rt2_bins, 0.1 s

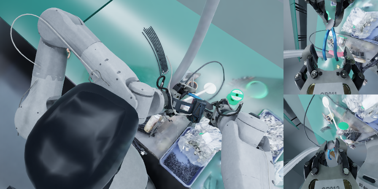R 429 -131 273, 41 46 -79, -82 -20 -54, 23. L 380 -50 299, 69 -31 -65, -72 -28 -64, 87. Camera 17 -169 1094, 31 28 -91, 67 -74 0

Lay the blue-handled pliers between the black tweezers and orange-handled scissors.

0 128 128 128 128 128 128 221 129 127 126 128 128 129 103
